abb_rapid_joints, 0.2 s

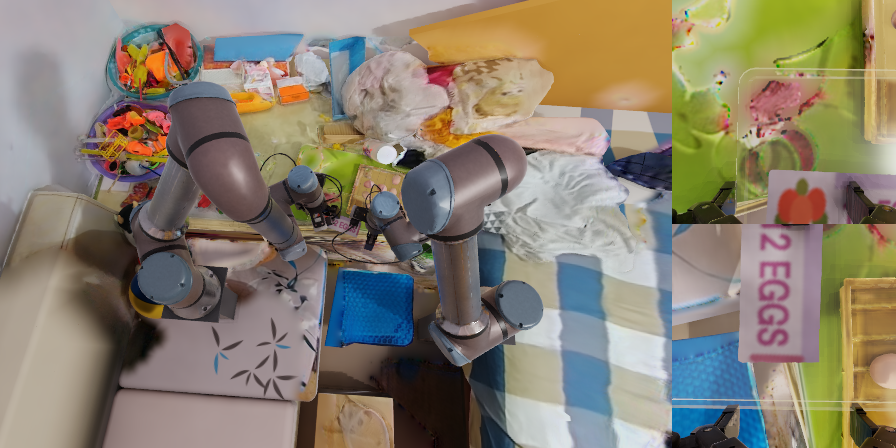R joints 122 -54 139 -180 -91 137, 272 -102 54, 7 1 -100, 97 -25 7, 88. L joints 27 -55 136 -180 -92 130, 314 81 72, 4 -14 -99, -21 -97 13, 87. Camera -154 8 1295, 34 2 -94, 7 -100 1
T_ROB_R: MoveAbsJ [121.8,-53.6,139.3,-179.8,-91.5,137.0], vmax, fine, tool0;
T_ROB_R: g_MoveTo 87.6;
T_ROB_L: MoveAbsJ [27.2,-54.7,135.6,-179.7,-91.9,129.8], vmax, fine, tool0;
T_ROB_L: g_MoveTo 87.4;

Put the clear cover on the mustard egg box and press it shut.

T_ROB_R: MoveAbsJ [120.6,-56.8,139.5,-176.5,-90.6,135.4], vmax, fine, tool0;
T_ROB_L: MoveAbsJ [27.6,-57.0,134.6,-176.7,-92.6,130.0], vmax, fine, tool0;
T_ROB_L: g_MoveTo 87.6;
